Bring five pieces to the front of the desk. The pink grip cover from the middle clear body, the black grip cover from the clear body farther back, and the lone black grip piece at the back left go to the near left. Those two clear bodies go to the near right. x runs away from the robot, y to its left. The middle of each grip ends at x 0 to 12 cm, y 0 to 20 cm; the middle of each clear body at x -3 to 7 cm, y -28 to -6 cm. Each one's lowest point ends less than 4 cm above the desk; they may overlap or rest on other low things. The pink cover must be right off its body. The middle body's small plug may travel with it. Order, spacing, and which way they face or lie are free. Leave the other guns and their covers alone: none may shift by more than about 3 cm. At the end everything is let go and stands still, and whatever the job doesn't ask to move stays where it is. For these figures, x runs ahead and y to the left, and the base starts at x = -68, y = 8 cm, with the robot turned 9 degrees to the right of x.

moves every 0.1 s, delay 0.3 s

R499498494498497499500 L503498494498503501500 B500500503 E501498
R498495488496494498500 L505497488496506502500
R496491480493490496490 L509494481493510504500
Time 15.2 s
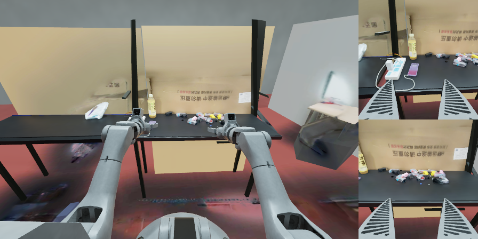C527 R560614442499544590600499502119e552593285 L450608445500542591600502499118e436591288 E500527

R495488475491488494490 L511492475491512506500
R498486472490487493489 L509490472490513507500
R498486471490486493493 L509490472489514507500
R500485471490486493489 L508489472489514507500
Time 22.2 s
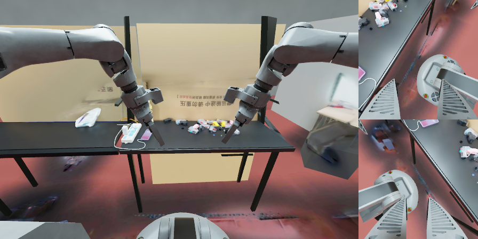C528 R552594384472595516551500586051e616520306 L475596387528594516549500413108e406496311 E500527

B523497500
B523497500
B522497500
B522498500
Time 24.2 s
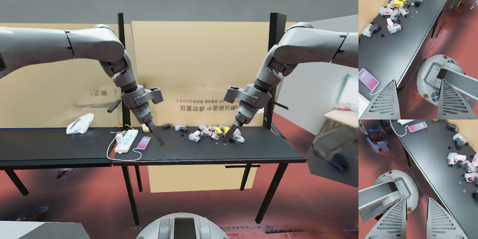C527 R551594382472595516550500586051e616521306 L475597385528594517549500413108e406497309 E500527

B522498500
B522498500
B522498500
B523498500
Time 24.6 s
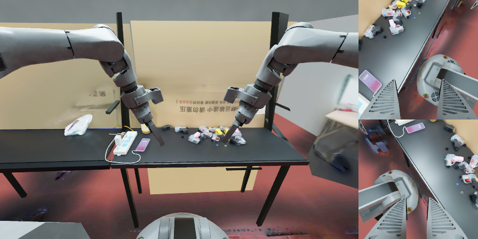C527 R552592383472595517551500586051e616518306 L475594387528594516549500413108e406494311 E500527

B523498500
B523497500
B522497500
B522497500
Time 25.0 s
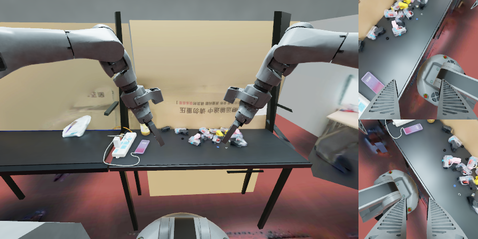C527 R552593383472595516550500586051e617519306 L476595386528594517550500413108e407495309 E500527

B522498500
B522498500
B522498500
B522498500
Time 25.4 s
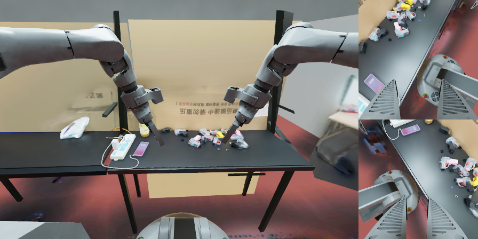C527 R552592382472595517552500586051e616519305 L476595386529594516548500412108e406495310 E500527

B522498500
B522497500
B523497500
B523497500
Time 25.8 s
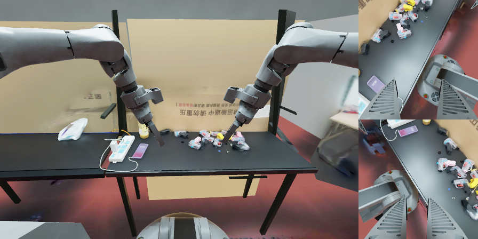C527 R554592382472595516551500586051e618518305 L478594386528594516549500413108e408494309 E500527

B523498500
B523498501
B522498500
B522498500
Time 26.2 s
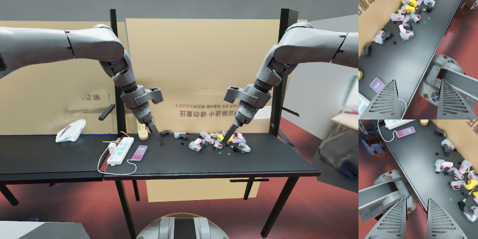C527 R553592384472595517551500586051e617518307 L477595388529594516549500413108e407494312 E500527

B522498500
B522497500
B522497500
B522497500
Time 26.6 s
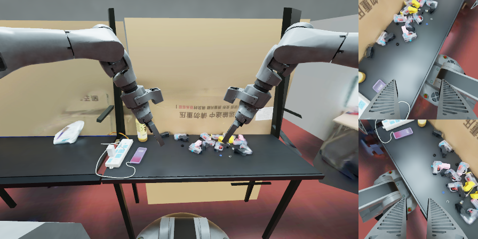C527 R554590383472595517551500586051e618517305 L478593386529594516549500413108e408492310 E500527

B522498500
B522498500
B523498500
B523498500
